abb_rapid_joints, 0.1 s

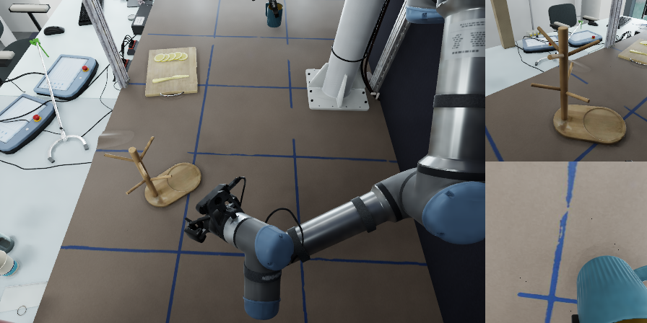R joints 39 -95 122 -95 130 44, 265 -428 115, -33 -3 -94, 14 -99 -1, 7. L joints -87 -90 -60 -209 -138 -32, 516 755 245, 62 -53 -58, -65 -76 1, 87. Camera 381 1119 1011, 2 -56 -82, -100 -4 -1
T_ROB_R: MoveAbsJ [38.7,-95.0,122.2,-94.5,129.8,43.9], vmax, fine, tool0;
T_ROB_R: g_MoveTo 7.5;
T_ROB_L: MoveAbsJ [-87.4,-89.9,-59.9,-209.4,-137.8,-32.2], vmax, fine, tool0;
T_ROB_L: g_MoveTo 87.2;

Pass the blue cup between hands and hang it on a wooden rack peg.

T_ROB_R: MoveAbsJ [37.6,-88.9,120.2,-90.1,127.1,34.3], vmax, fine, tool0;
T_ROB_R: g_MoveTo 0.0;
T_ROB_L: g_MoveTo 87.8;
